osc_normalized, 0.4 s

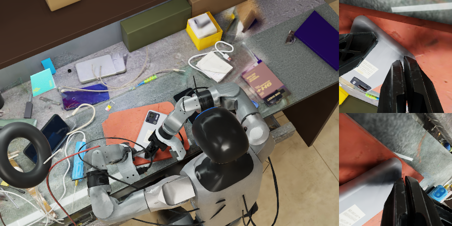R 198 129 31, -6 63 -77, -53 64 56, 0. L 226 159 31, 20 -46 -87, 23 88 -41, 0. Camera -350 347 1431, 41 -22 -88, -48 -88 0

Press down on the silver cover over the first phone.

[-0.004, 0.117, 0.248, 0.194, -0.025, 0.013, 1.00, 0.060, -0.108, 0.213, -0.167, -0.096, 0.001, -0.70]
